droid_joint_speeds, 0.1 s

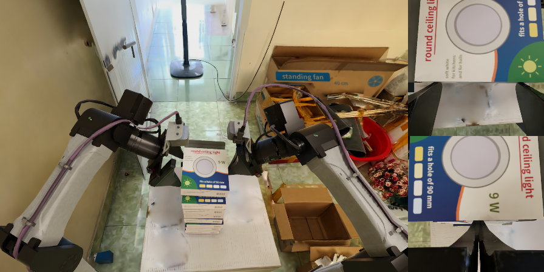R joints 24 88 101 -67 -52 -45, 259 -67 325, 1 86 -50, 100 -4 -5, 0. L joints -25 96 115 -81 49 53, 261 70 337, -3 -82 -57, -100 2 2, 87. Camera -60 16 835, 66 -2 -75, -1 -100 2

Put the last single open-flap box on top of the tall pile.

[-0.02, -0.07, -0.17, 0.18, -0.02, 0.00, 1.00, -0.02, -0.11, -0.22, 0.10, -0.02, -0.02, 0.00]
